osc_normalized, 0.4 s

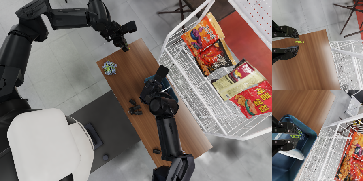R 518 39 108, 42 17 -89, 39 -92 1, 9. L 513 350 50, 29 -10 -95, -34 -94 0, 21. Camera 303 -63 1002, 10 15 -98, 83 -56 0

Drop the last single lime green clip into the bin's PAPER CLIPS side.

[-0.037, -0.130, 0.147, -0.082, 0.074, 0.208, 0.54, 0.034, -0.010, -0.109, -0.005, 0.019, 0.003, 0.53]
